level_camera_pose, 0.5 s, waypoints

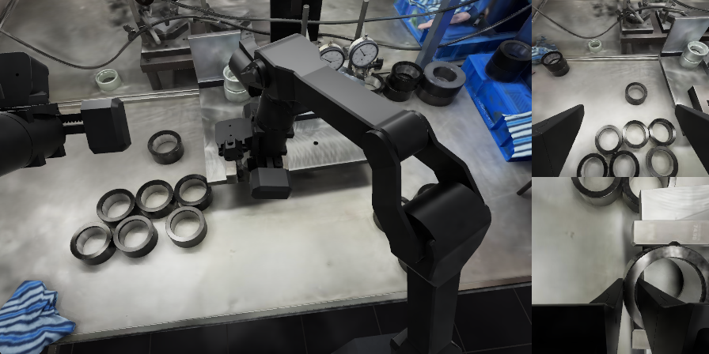R -21 515 338, -22 97 -6, -12 4 99, 9. L -268 349 312, -7 65 76, 100 -1 9, 86. Camera 632, -1 84 54, 100 1 0
R495629334478597494488504599009 L433587328493565576600499509086

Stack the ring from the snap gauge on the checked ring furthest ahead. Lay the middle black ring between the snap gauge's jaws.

R495630336478597494488504599033
